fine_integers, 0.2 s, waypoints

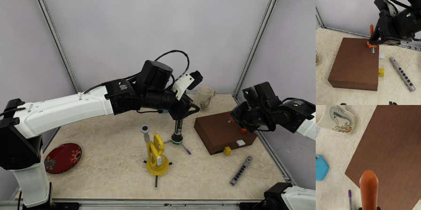R 280 -315 216, 69 2 -72, -55 -63 -55, 10. L 222 -111 331, 32 -85 -43, -94 -35 0, 35. Camera -170 7 659, 77 0 -64, 0 -100 0
28037,-31545,21639,-23816,11308,-9526,1018,22168,-11092,33110,18377,-12744,11672,3506

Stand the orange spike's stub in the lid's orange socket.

31384,-36052,20379,-24557,9768,-15192,328,22326,-10947,33206,18390,-12727,11707,3592
